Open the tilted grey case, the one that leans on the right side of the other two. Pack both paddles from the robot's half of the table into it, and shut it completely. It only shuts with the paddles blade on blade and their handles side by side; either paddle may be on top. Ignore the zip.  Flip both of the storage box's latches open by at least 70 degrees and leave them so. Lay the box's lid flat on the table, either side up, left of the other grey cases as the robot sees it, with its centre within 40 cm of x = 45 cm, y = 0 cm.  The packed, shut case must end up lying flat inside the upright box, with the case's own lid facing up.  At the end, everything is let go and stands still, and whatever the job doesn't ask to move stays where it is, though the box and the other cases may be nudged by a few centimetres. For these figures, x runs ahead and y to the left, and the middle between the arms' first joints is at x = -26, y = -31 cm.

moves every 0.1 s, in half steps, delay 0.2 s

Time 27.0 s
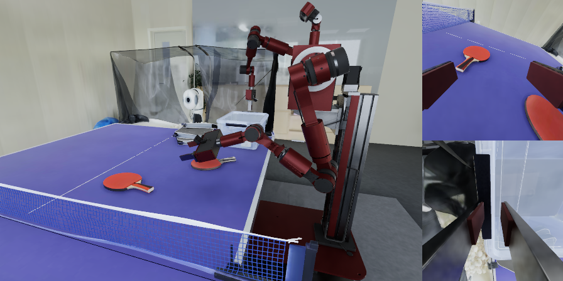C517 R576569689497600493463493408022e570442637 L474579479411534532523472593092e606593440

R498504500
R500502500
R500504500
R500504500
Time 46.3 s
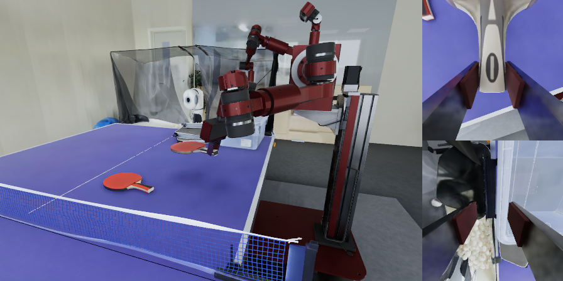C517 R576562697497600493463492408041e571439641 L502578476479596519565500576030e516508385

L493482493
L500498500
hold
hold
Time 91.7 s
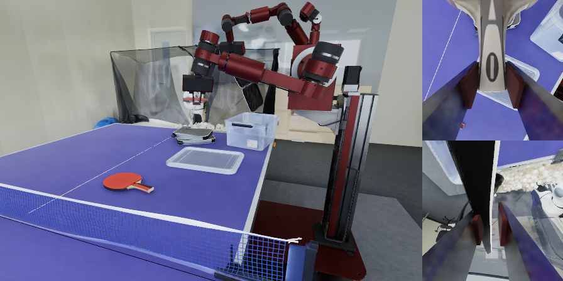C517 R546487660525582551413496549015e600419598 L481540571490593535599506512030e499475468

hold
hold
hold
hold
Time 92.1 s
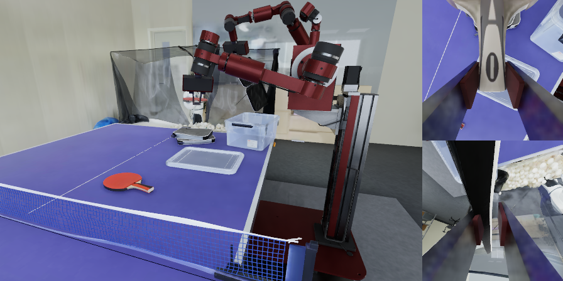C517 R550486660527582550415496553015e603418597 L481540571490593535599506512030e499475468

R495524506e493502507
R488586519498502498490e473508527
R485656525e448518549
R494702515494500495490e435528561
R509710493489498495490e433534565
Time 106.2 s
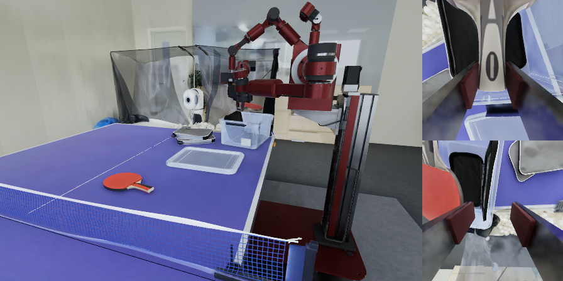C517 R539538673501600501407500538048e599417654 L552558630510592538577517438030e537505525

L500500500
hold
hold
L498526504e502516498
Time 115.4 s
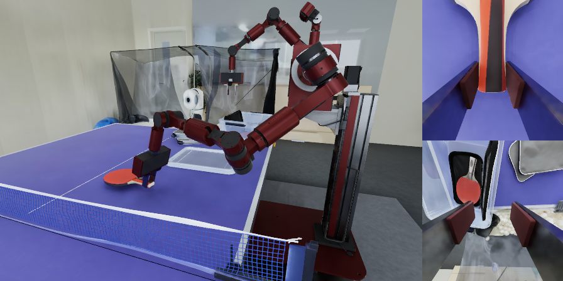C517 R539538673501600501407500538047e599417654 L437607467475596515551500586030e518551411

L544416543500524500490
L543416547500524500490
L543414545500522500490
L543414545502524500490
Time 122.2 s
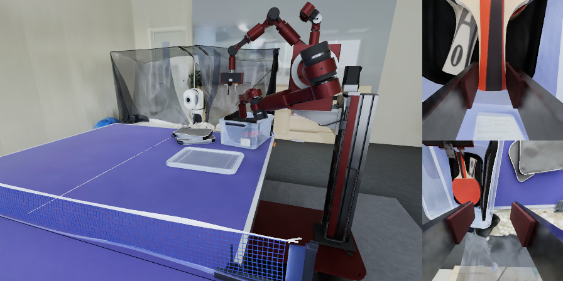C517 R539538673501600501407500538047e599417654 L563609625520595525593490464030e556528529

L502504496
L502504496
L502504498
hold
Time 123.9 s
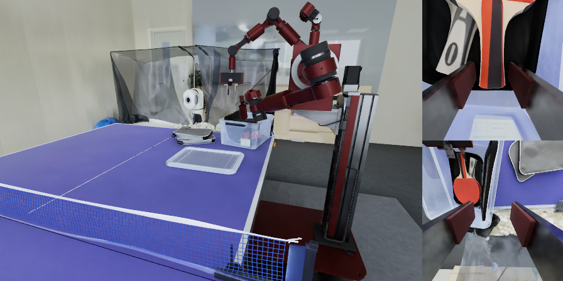C517 R539538673501600501407500538047e599417654 L565608623520595524593489464042e552528528

L491396491
L489392491
L489390491
L491388491
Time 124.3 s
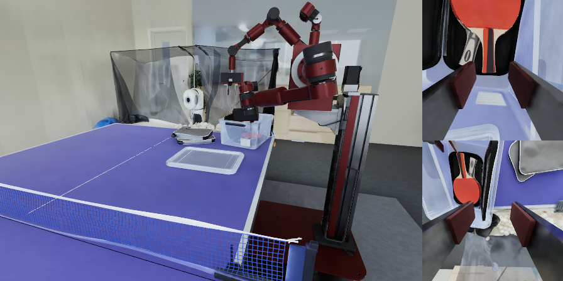C517 R539538673501600501407500538047e599417654 L563586622520595525593490464042e543518526

L493388489
L485398474
L476408461
L462424440
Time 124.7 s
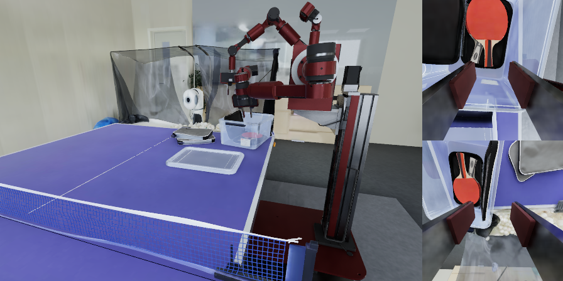C517 R539538673501600501407500538047e599417654 L561566619520595525593490464042e536508524

L456436423
L451440416
L453440416
L453442414
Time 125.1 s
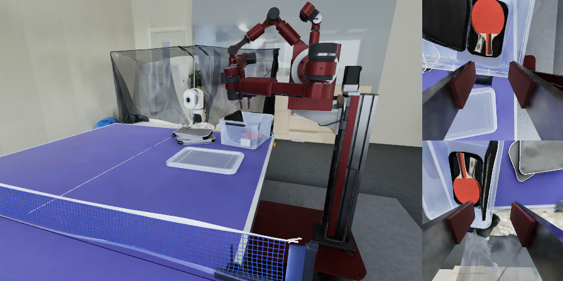C517 R539538673501600501407500538047e599417654 L554551605520595525593490464042e523501514

L453442414
L471466451
L491490487
hold
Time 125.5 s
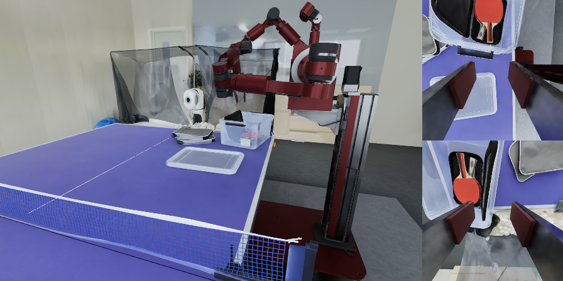C517 R539538673501600501407500538047e599417654 L544538588520595525593490464042e512498501

hold
R502516498e496504502
R510554497500508500500e480514500
R523592494500518500500e462526498
R531610493500520500500e454534499
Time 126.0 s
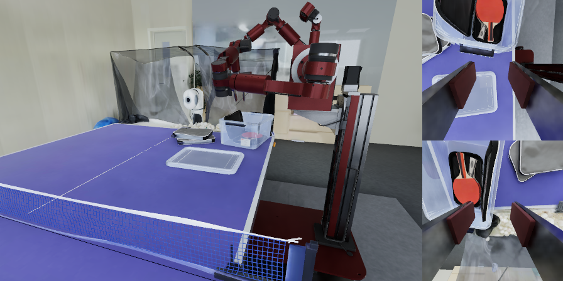C517 R539543672500600500408500539047e596419654 L544538588520595525593490464042e511497500

R535598496500516500500e458534499
R526564497500510500500e472524499
R512526499e488510499
R502506500
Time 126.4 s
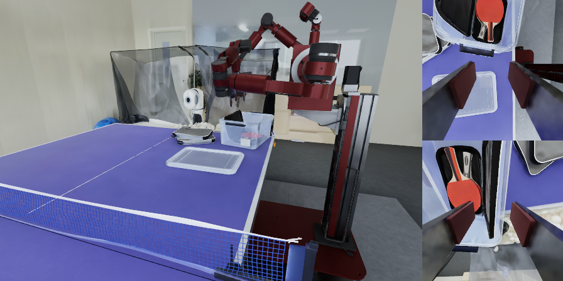C517 R546563671501600500413500550047e590424654 L544538588520595525593490464042e511497500

hold
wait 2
R500512500
R500524500498502498500
R500528500
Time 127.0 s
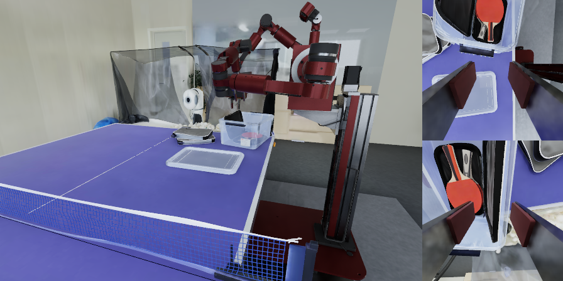C517 R546564671500600500414500551047e588425654 L544538588520595525593490464042e511497500

R500528500
R500528500
R500528500
R500522500
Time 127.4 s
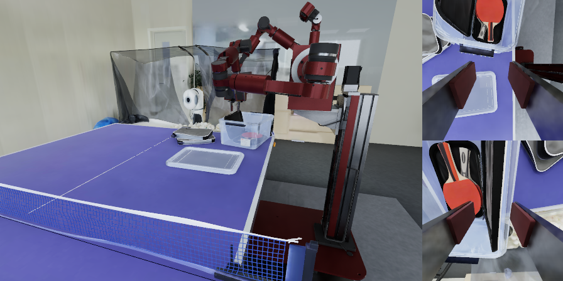C517 R546569671501600500414501551047e585429655 L544538588520595525593490464042e511497500

R511510493
R521502488
R517500490
R515498490
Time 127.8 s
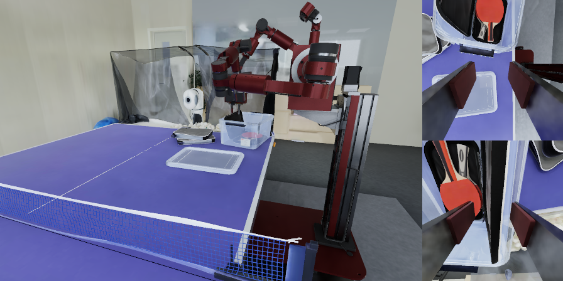C517 R547573670501600499414501551047e583431655 L544538588520595525593490464042e511497500

R521498488
R524498486
R517498490
R517502490
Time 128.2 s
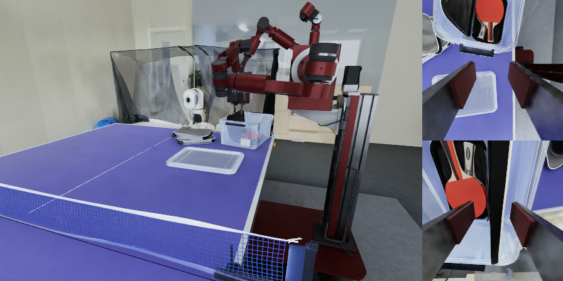C517 R552572668501600500414501551047e584429653 L544538588520595525593490464042e511497500

R520504486
R524506484
R524506484
R515504490
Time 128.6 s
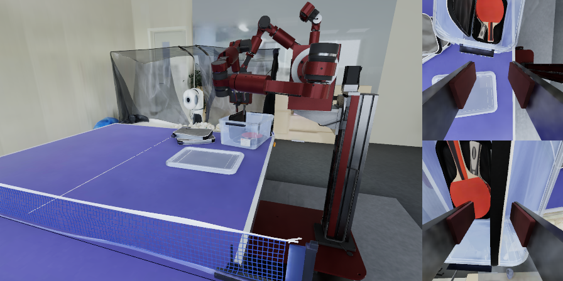C517 R556573666501600500414501551047e585427651 L544538588520595525593490464042e511497500

R515504492
R521504488
R524504484
R524506486
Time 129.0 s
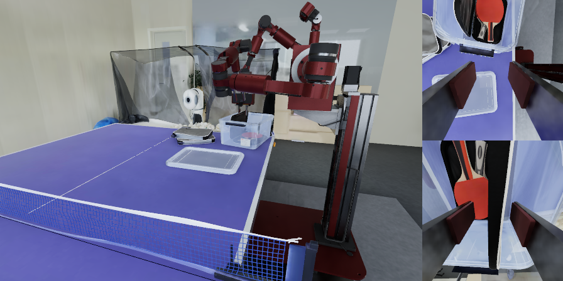C517 R560574663501600500414501551047e585427648 L544538588520595525593490464042e511497500

R521506488
R522508486500500500505
R522510486500500500505
R522512486
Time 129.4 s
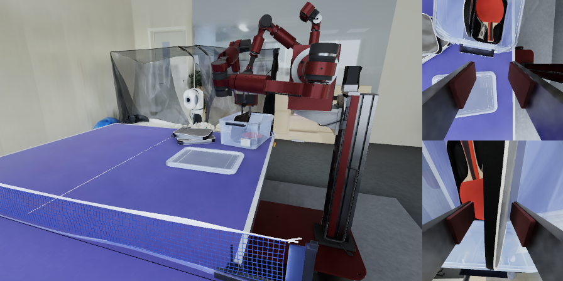C517 R565575660501600500414501551049e585426646 L544538588520595525593490464042e511497500

R522512486
R519510488
R519514488500500500510
R519518488500500500510
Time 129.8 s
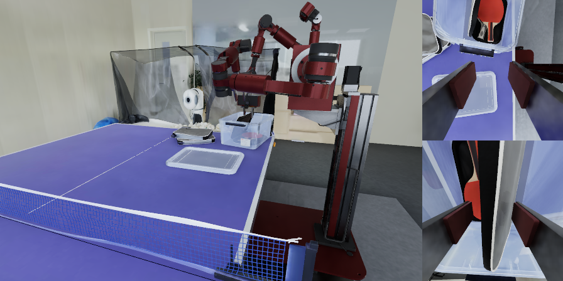C517 R570577657501600500414501551052e583427643 L544538588520595525593490464042e511497500

R519520488
R519518490
R517518490
R515520490500500500512
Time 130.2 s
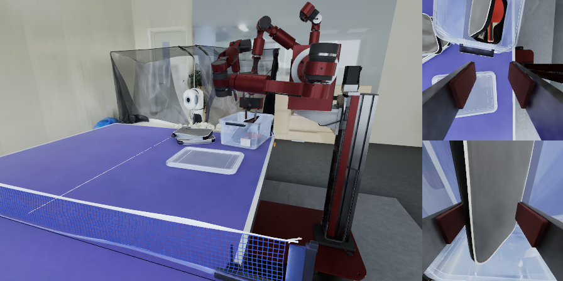C517 R573581655501600500414501551061e581429641 L544538588520595525593490464042e511497500

R515522492500500500512
R515522492
R515522492
R509514495
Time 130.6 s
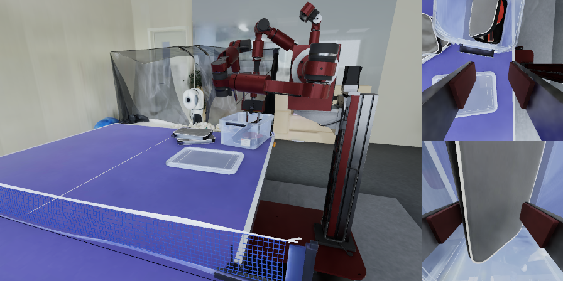C517 R576585653501600500414501551073e578433639 L544538588520595525593490464042e511497500

R509516495500500500510
R509522495500500500510
R513526493
R509522493
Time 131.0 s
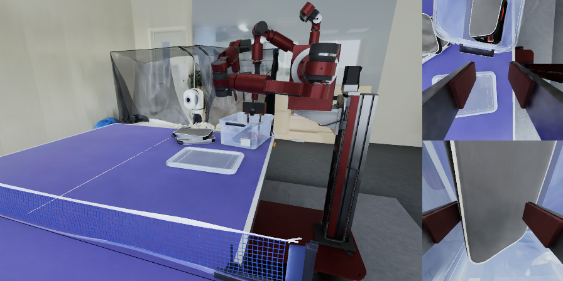C517 R578589651501600499414501551082e574437638 L544538588520595525593490464042e511497500

R509522493500500500507
R511524493500500500507
R511518495
R504478500
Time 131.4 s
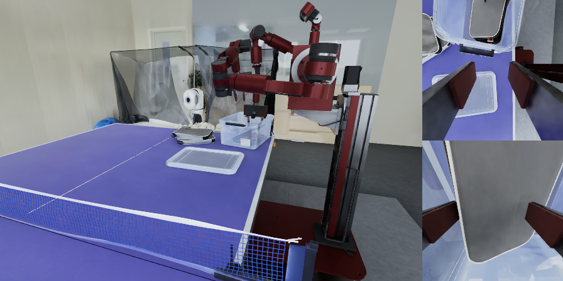C517 R580594650501600499414501551089e571441636 L544538588520595525593490464042e511497500

R500442502
R489418505
R485406508
R479396512
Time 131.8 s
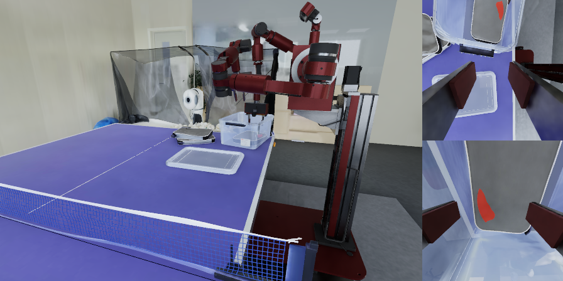C517 R581587650501600500414501551090e576436636 L544538588520595525593490464042e511497500

R476390514
R474388513
R474390513
R474390513
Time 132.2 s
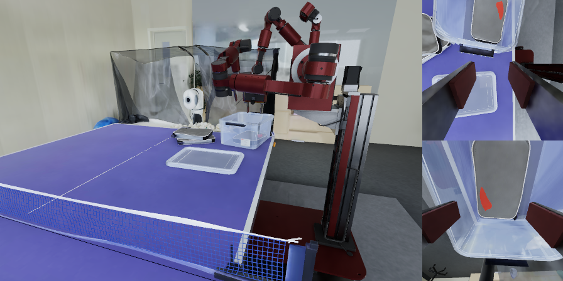C517 R578566653501600500414501552090e596417639 L544538588520595525593490464042e511497500

R474390513
R485438508
R496484502
hold
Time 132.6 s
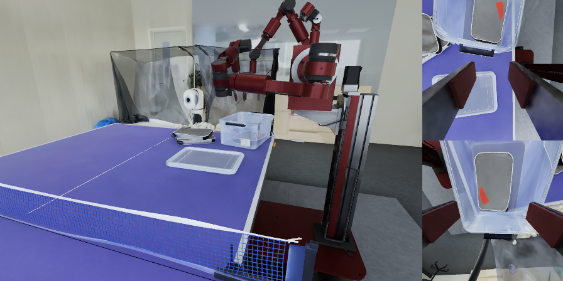C517 R573544655501600500414501552090e615406640 L544538588520595525593490464042e511497500

hold
hold
hold
hold
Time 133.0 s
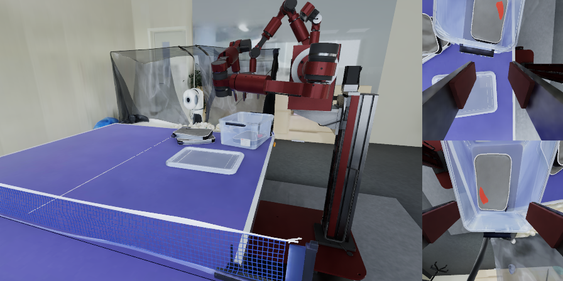C517 R573543655501600500414501552090e616405641 L544538588520595525593490464042e511497500

hold
hold
hold
hold
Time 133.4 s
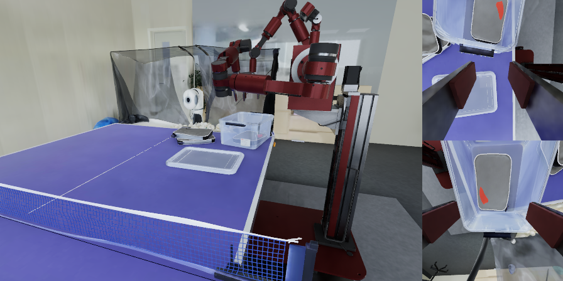C517 R573543655501600500414501552090e616405641 L544538588520595525593490464042e511497500

hold
hold
hold
hold
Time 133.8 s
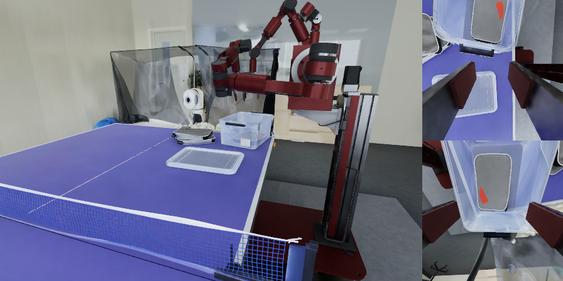C517 R573543655501600500414501552090e616405641 L544538588520595525593490464042e511497500

done
